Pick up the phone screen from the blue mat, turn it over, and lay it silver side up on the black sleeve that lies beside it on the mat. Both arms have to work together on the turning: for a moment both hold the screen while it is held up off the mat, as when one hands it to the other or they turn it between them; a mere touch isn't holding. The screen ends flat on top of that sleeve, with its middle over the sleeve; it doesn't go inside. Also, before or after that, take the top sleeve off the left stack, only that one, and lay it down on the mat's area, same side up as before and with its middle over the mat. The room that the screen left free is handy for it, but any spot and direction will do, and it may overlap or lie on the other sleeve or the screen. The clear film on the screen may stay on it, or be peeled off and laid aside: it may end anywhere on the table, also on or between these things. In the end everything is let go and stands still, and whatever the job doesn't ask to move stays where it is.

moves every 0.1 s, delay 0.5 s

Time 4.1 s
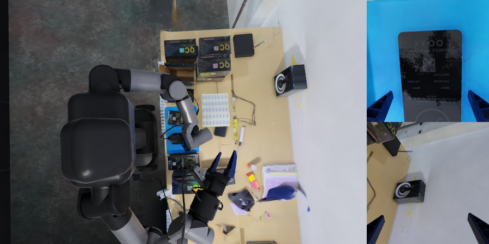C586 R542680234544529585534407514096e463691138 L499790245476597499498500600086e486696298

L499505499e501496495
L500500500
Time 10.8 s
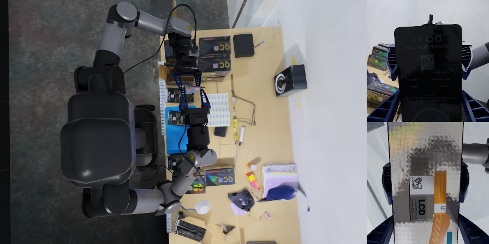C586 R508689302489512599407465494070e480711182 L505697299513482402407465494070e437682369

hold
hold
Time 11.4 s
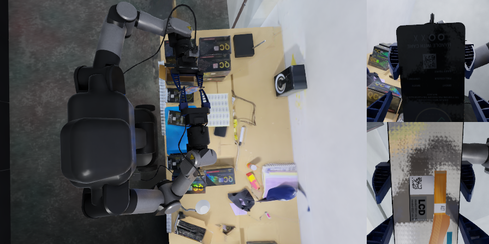C586 R508689302489512599407465494070e481711182 L505698299513483402407465494088e437681369

R505526488487510517490 L500506507520497506500
R505533489485511517490 L500509507521497506500
R503538490484511516490 L501510506521496505500
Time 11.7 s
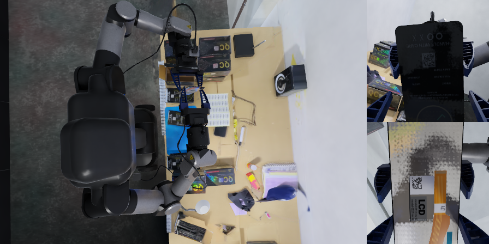C586 R508689300490514599409458497070e481711180 L505698300514488402407464491088e436678370

R503540490484512516490 L500512505522495505500
R502543489483513516490 L500516504522495506500
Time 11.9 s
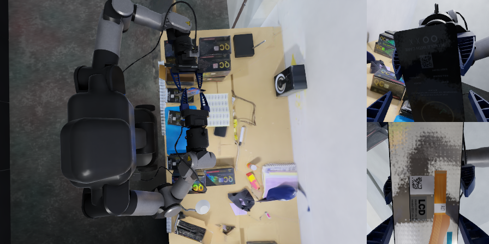C586 R510693298494520598416446506070e481709177 L505699301517501401409462484088e435671371

R501545489483513515490 L501518504521495506500
R499546488484513515490 L501522503520494505500
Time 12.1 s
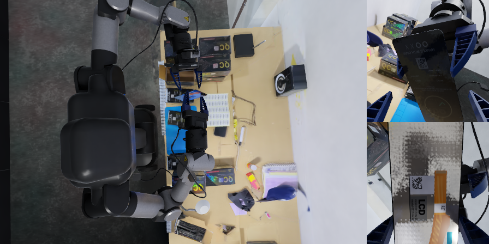C586 R511700296499530595425436520070e481708175 L505701303519517403412460476088e433662371

R496547488484513515490 L501525503520493505500
R495548487483514515490 L500532502519492505500
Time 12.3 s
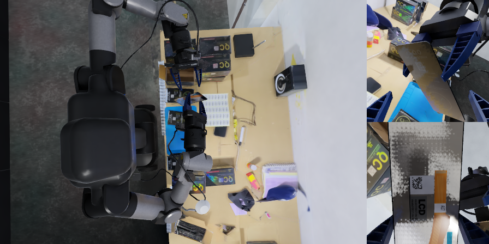C586 R512709294503542591436431534070e482707174 L506704304522533408414461466088e432654371

R494548487483514514490 L500535502519491505500
R493548486483514514490 L497543501517489505500
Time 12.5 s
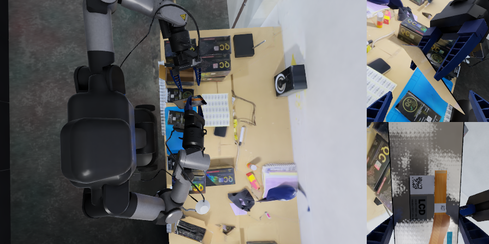C586 R513718291507554584449429549070e483707174 L506709305523548415418462456088e431647369

R492549486483515515490e509493512 L496548499516488503500
R492548486483515514490e511490512 L492552498513486503500
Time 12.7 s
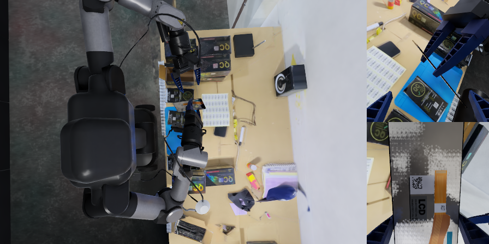C586 R513728288508564576463431562070e483707176 L506715306525561425423465446088e430644369

R492548483483514513490 L492555499512484502500
R491546484483516513490 L490557499511480500500e504552507
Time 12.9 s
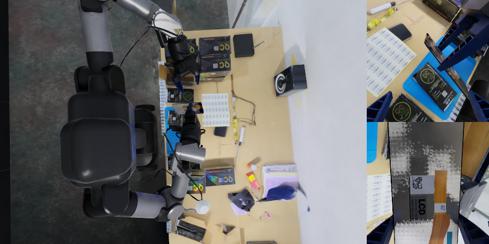C586 R512738285509574566478436574070e483708179 L506722308527573437429471436088e430644368

R490545484483517514490e507495522 L490560499511477499500e501566504
R490542487484516514490e509491523 L490557500509474498500e497577500
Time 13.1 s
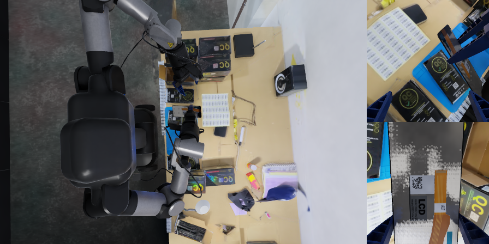C586 R510749282507582556495444583070e485707182 L506732308530580449437477426088e431647369

R495540486484516512490 L491552499508472497500e491586493
R494534490486516511490 L493539499506474496500e488581486
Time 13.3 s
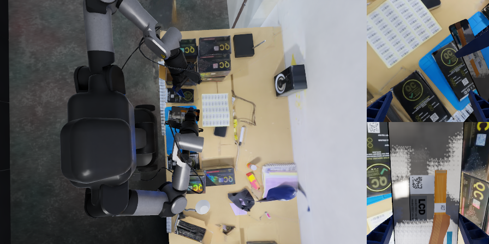C586 R508759278504589545509455589070e486706185 L504741309533585458445481419088e432653371

R495528493487514510490 L493526497504478498500e487568481
R497519496491510508490e507486523 L495514496502487500500
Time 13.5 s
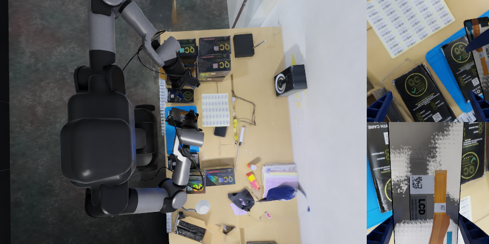C586 R505768275499594534526468591070e487706190 L502751310536588469454487412088e432662371

R499512498493508505490e510483517 L499506497501492499500
R506505496495504500490 L500503499501496499500e494519491
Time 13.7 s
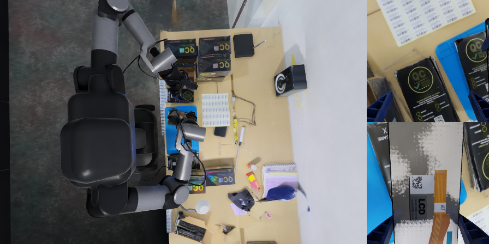C586 R505776272494597523539481590070e488705195 L501761312542589482470495405088e431676370

R502501499 L499501497e494513494
hold
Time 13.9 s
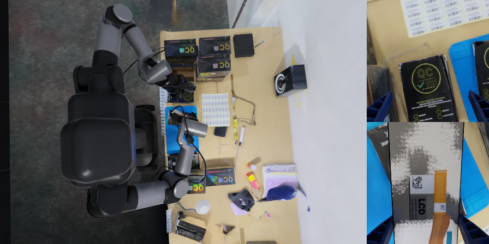C586 R503782271488598515549493587070e488704200 L500767312546589493487499401088e429689368

hold
hold
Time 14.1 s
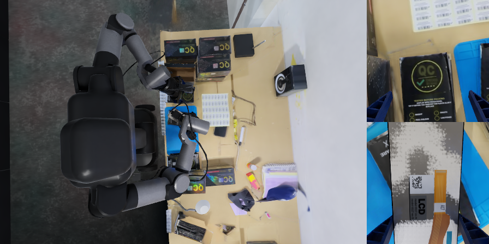C586 R503785270485598511555499584070e489702204 L500768312547588497493500400088e428696365

R500507500
R500514500500499501490
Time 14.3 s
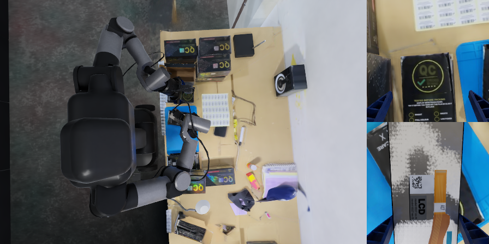C586 R503785270485598510556500583070e489701205 L499769312547588498494500400088e427698364

R499513499 Le492510494
R498509499e505492501 Le490513493
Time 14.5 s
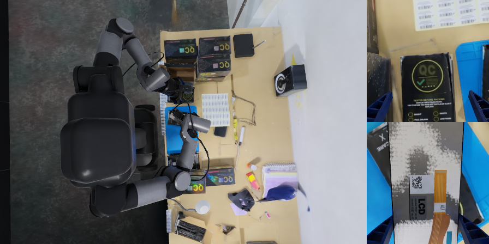C586 R503785270485598510556500583070e489701205 L499769312547588498494500400088e427699364

R499504500500500500516e506491500
R505501496499499498516
R502500498500500500511
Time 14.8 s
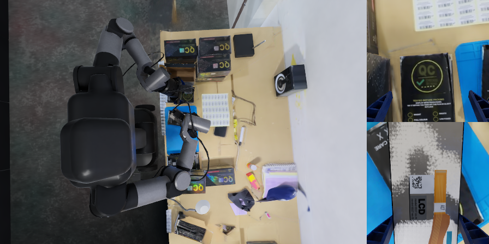C586 R504788271485598510555500584070e489702206 L499768311547588497494501400088e426700363

hold
hold
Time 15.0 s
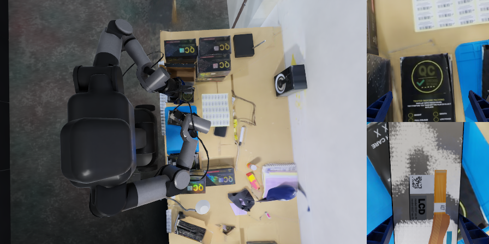C586 R502790271483598511555500583072e490700207 L499769311547588497494500400088e425701362

hold
R501492499 L502503500501499500500
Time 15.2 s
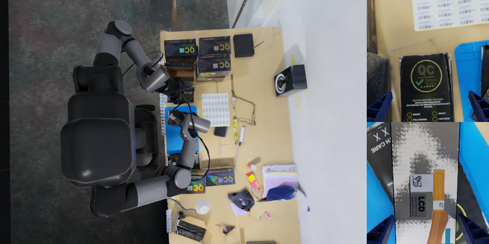C586 R503790271484598510555500584084e490700206 L499769311547588497494500400088e425701362

R502484499501499501500 L505506500503499500500
R517478493503498504500 L510510500504499500500
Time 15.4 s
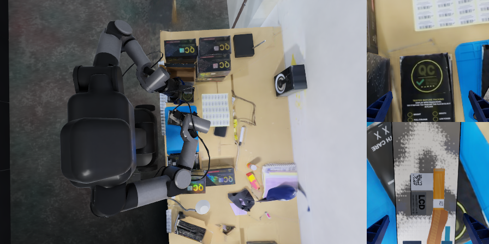C586 R503790271484598510555500584085e490700206 L500768311547588497494500400088e425701362

R531476486504497506500e515475494 L513512499505498500500e509523483
R547476481503499503500e516470499 L513514499506498500500e509524480
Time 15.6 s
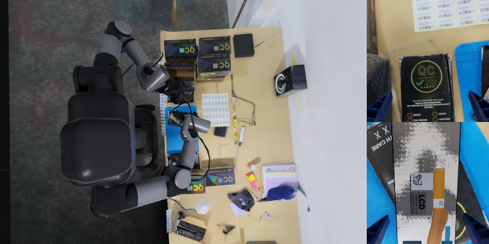C586 R503790271484598510555500584085e490699206 L499768311547588497494500400088e425702362

R556475479 L513516498505498500500
R555472483500501497500 L511518500505498500500
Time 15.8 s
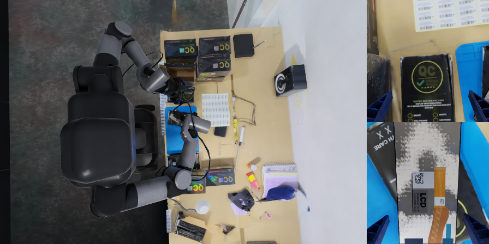C586 R503787270483598511555500584085e491698205 L500770311547588500495502400088e425704360

R552469489501502496500 L510519501504499500500
R548464496501504494500 L506517501503499500513
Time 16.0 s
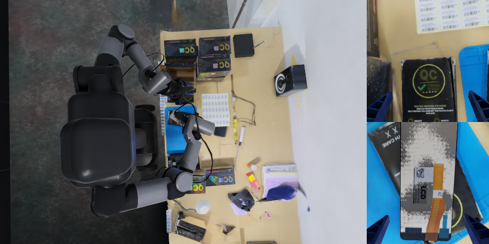C586 R507782268476596514552500585085e493694204 L503772312547588504496506400088e427708357

R547461498500505493500 L504513501502500500513
R540462502500504492500e502471521 L502511500500500500507
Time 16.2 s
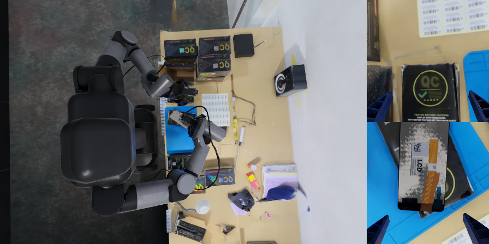C586 R519777264477596514550499586085e496689205 L505775312547588508498510401088e429712354

R533464504500505492500 L501509501
R525473500498503493500 L500506501
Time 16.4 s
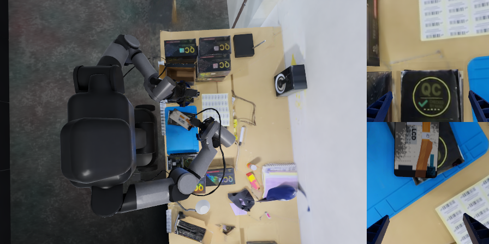C586 R530771261479597515551497586085e497684207 L507779312547588511499513401088e431714352

R517480502499503496500e498487513 L499505501
R507490503 L499503501
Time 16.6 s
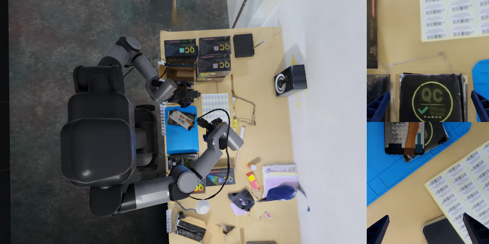C586 R539764260485598516553495584085e498679211 L508782312547587513499515401100e431716350

R503496500e500497500 L499502500
Re502500495
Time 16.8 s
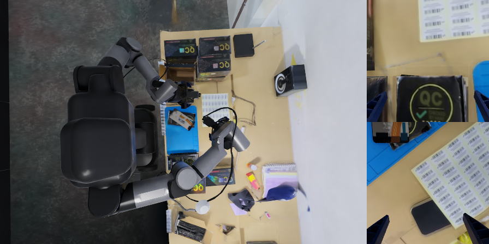C586 R546756261491598517556492582085e498674214 L509783312548587512499515401100e431716350

hold
hold
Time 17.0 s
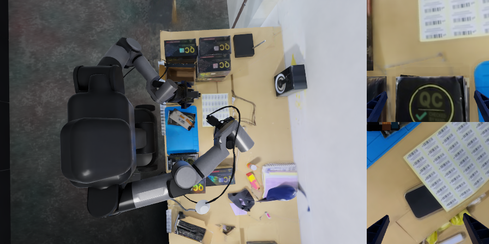C586 R549752262494598516558490581085e498671217 L509784312548587512499514401100e431716350

hold
hold
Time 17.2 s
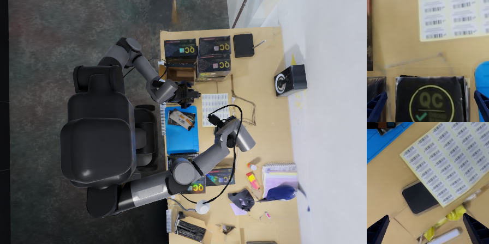C586 R550751262495599516558490581085e497670219 L508784313547587512499514401100e431716350

L500507501
L500514501501500500500
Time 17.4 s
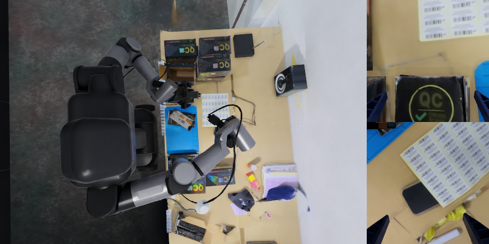C586 R550751262495599516558490581085e497670218 L508784313547587512499514401100e431716350

L498512501
L498506500
L500502498
L500501496
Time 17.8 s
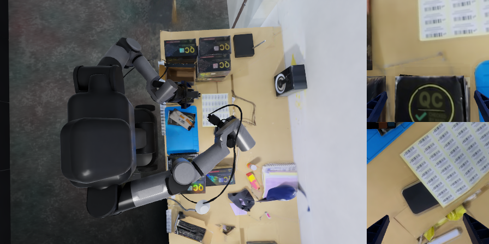C586 R550751262495599516558490581085e497670218 L509785313548587512499514401100e431716349

L499499494497502501500
L499496494493504500500
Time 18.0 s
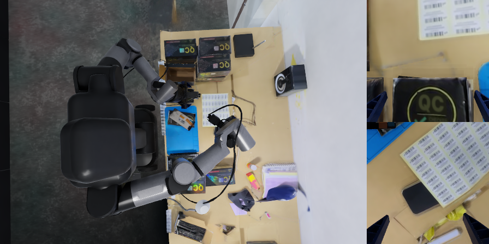C586 R550751262495599516558490581085e497670218 L508788313547587513499515401100e430717349

L499493497490506500500
L496494498489507501500
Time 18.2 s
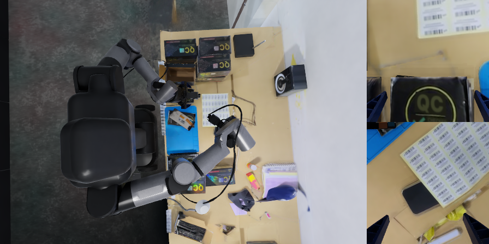C586 R550751262495599516558490581085e497670218 L508788313547587513499515401100e430717348

L499496501494503500481e491491509
L500498502499500500481e495500500
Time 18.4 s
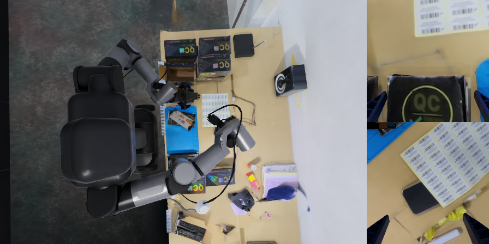C586 R550751262495599516558490581085e497670218 L508789311546588511498513401100e430717349

L500500500500500500489
L500499500500500500495
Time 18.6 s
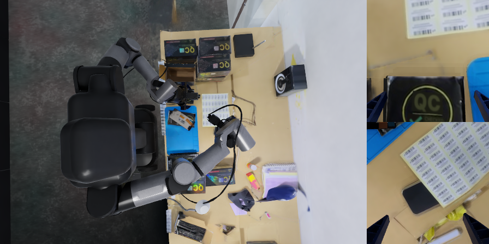C586 R550751262495599516558490581085e497670218 L507788309547588502493506400100e429714352

L500499500500500500495
L500500500500500500495
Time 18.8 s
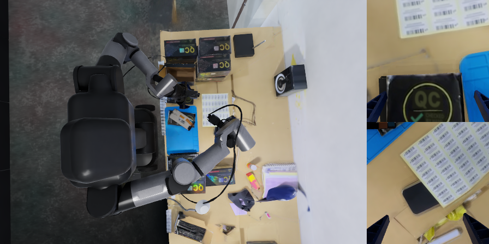C586 R550751262495599516558490581085e497670218 L507787310547588496490501400093e427712354

L500497500500500500505
L499495500
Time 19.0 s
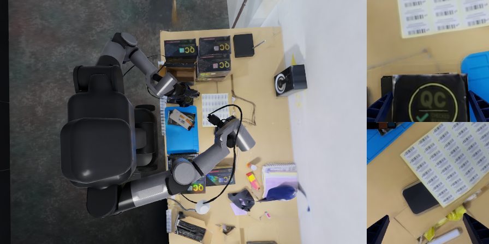C586 R550751262495599516558490581085e497670218 L507787309547588496490501400086e427712354

L500485494
L501478489
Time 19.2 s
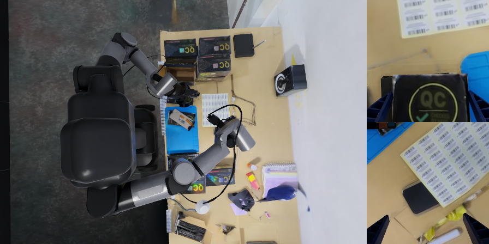C586 R550751262495599516558490581085e497670218 L507787310547588496490501400086e427712354

L504483491
L503493496
hold
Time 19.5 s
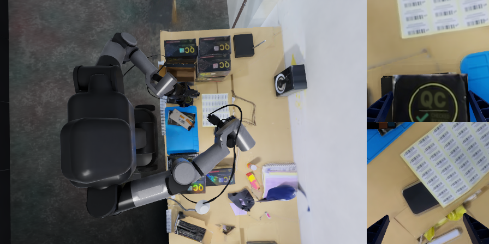C586 R550751262495599516558490581085e497670218 L507786309547588496490500400086e427712354

hold
hold
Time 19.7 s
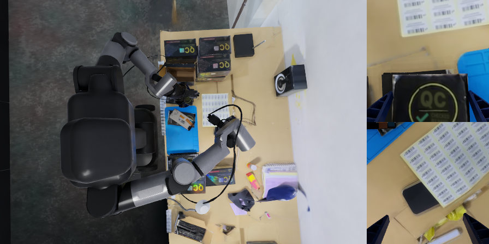C586 R550751262495599516558490581085e497670218 L507781307546589496491501400086e428712354

hold
L502499488499503499500
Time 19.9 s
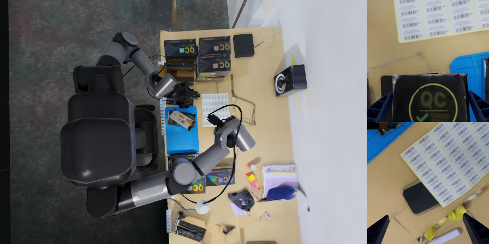C586 R550751262495599516558490581085e497670218 L507781307546588496491501400086e429712354

L503499476499506498500
L504499459499511498500
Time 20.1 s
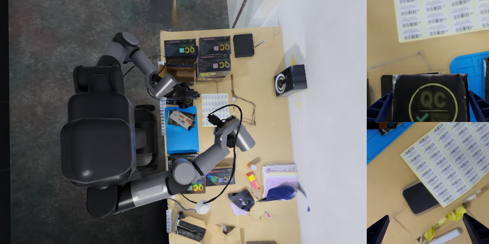C586 R550751262495599516558490581085e497670218 L507780307547588496490501400086e429712354

L505499448499513497500
L506499440499513497500
L505499436499512497500
L506498434499509498500
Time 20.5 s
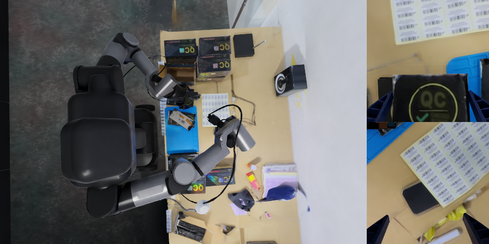C586 R550751262495599516558490581085e497670218 L508780302548588494487500401086e430713353

L505499435499505499500
L507499435
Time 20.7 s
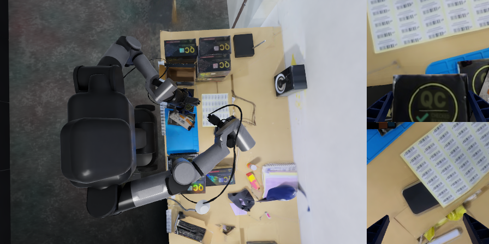C586 R550751262495599516558490581085e497670218 L509780292549587489477500403086e433717349

L506500435e534506451
L505510446501501501500e533499460
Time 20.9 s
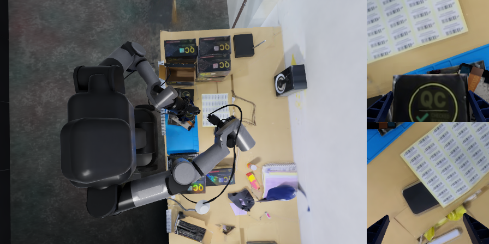C586 R550751262495599516558490581085e497670218 L510779279549585484469500405086e438721342

L505519459502503502500
L502524478502501504500
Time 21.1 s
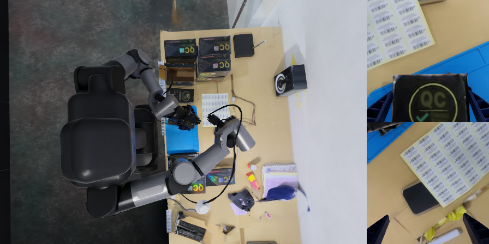C586 R550751262495599516558490581085e497670218 L512779266549585482466500406086e443725333

L500522490502500504500
L500516498e513493498
